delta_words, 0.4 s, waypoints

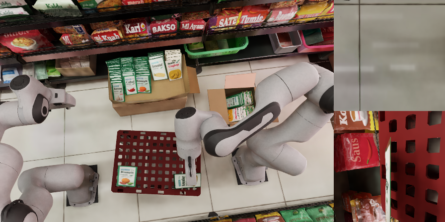R 95 892 1, 12 72 -68, 4 69 73, 2. L -519 980 298, 0 100 -4, 99 0 13, 78. Camera 1273, 0 96 28, 100 0 0

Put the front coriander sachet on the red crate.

R left 5 down 16 near 6 tipnear 2 tipleft 1 close 2
